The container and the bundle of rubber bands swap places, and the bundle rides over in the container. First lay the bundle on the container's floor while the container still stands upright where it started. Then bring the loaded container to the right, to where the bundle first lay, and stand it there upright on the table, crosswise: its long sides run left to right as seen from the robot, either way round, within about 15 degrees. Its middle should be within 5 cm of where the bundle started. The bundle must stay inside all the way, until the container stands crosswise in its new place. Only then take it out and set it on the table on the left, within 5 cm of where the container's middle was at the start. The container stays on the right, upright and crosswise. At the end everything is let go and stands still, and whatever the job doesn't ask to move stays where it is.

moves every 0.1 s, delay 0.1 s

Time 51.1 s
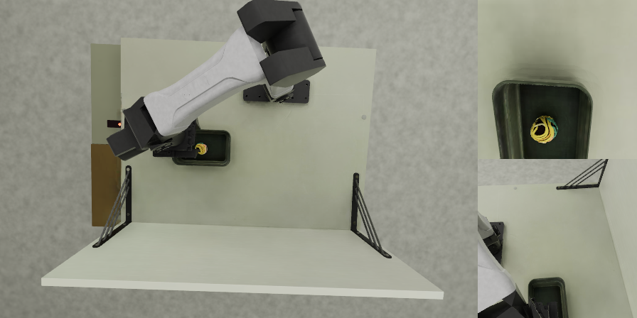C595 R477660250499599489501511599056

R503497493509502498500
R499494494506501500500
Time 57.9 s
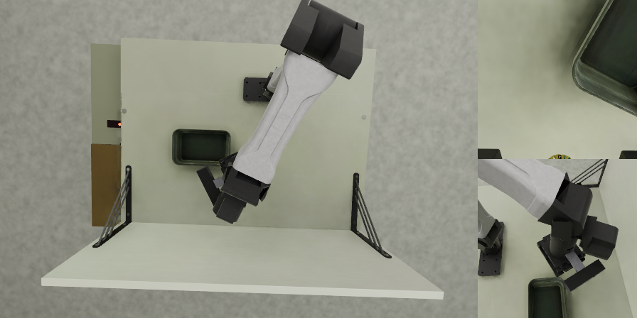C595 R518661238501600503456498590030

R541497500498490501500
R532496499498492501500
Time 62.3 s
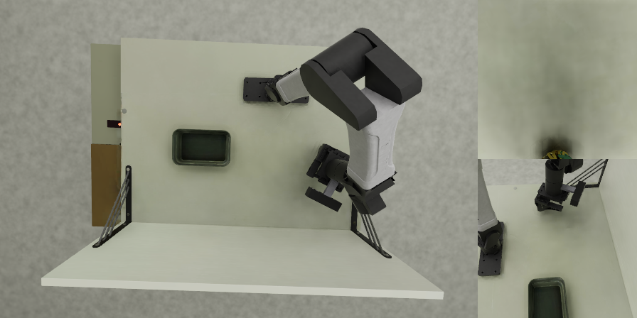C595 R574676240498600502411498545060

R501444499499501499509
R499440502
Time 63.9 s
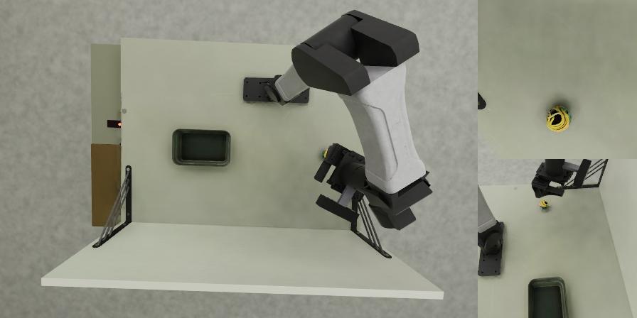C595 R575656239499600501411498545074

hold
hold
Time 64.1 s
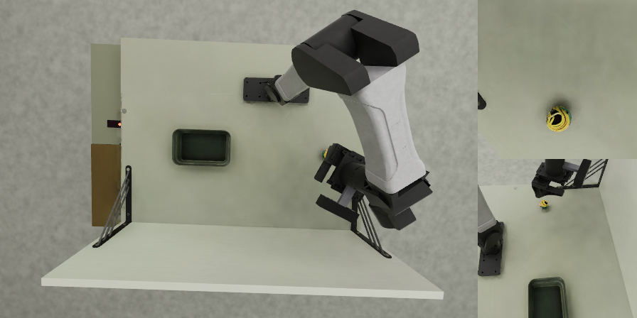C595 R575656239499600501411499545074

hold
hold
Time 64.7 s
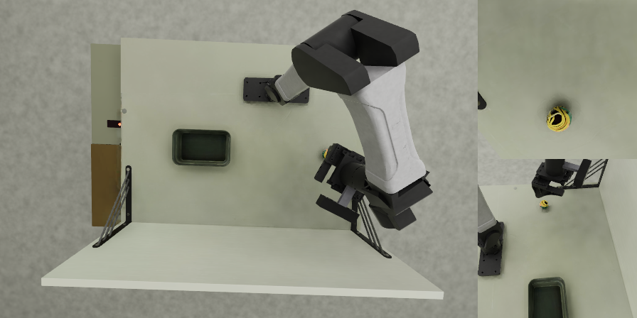C595 R575656239499600501411499545074

hold
hold
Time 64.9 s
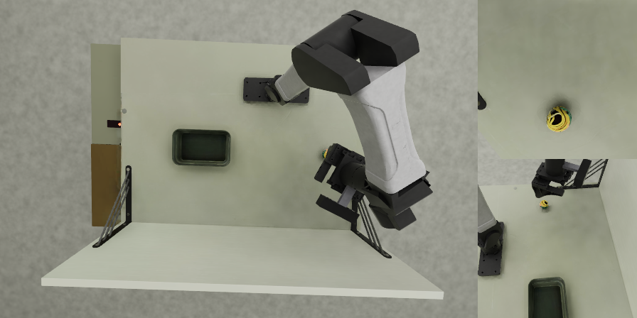C595 R575656239499600501411499545074

done
